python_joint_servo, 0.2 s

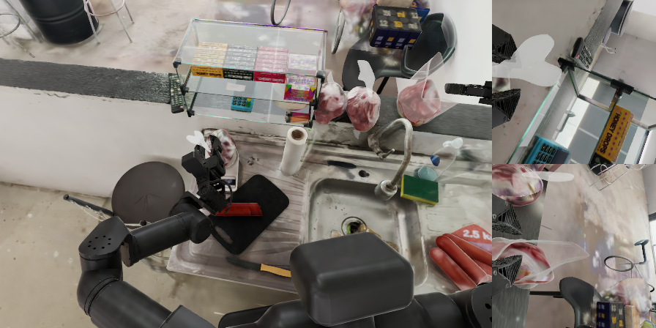R joints -92 -84 58 -81 -103 67 -6, 553 -526 364, 78 12 -61, 0 -98 -20, 28. L joints -73 51 -108 -107 91 -42 52, 628 196 158, 98 2 -21, 10 -92 39, 28. Camera 36 147 977, 50 -7 -86, -15 -99 0
right.servo_j([-1.611, -1.470, 1.018, -1.415, -1.798, 1.169, -0.100])
right.gripper.move(0.028)
left.servo_j([-1.282, 0.895, -1.890, -1.868, 1.584, -0.736, 0.916])
left.gripper.move(0.028)

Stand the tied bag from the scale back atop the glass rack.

left.servo_j([-1.281, 0.888, -1.889, -1.860, 1.585, -0.737, 0.913])
left.gripper.move(0.000)
